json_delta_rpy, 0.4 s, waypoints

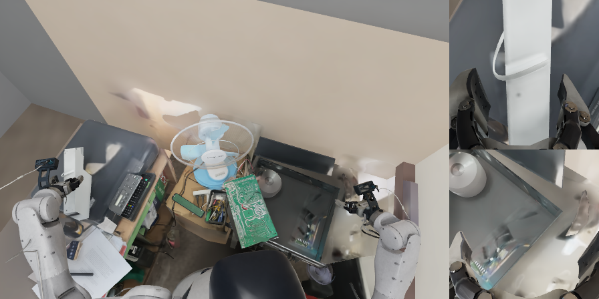R 452 -441 262, 73 33 -60, 38 -92 -5, 126. L 411 672 324, 70 17 -69, 26 -97 2, 83. Camera 66 57 1293, 48 2 -88, 7 -100 2

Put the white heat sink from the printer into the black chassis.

{"left": {"position": {"x": 3.3, "y": -3.7, "z": -2.2}, "rotation": {"roll": 0.0, "pitch": 0.5, "yaw": -0.3}, "grip": 0.65}}
